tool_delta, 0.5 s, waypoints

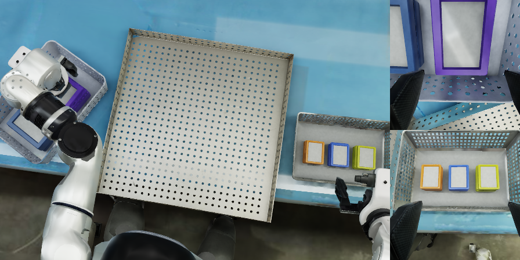R 330 827 54, 4 78 62, 100 3 -9, 85. L -294 863 262, -10 99 9, 58 -1 81, 78. Camera 966, 0 98 19, 100 0 0

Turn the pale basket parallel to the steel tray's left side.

R500500500500500500501 L531490525492508437501
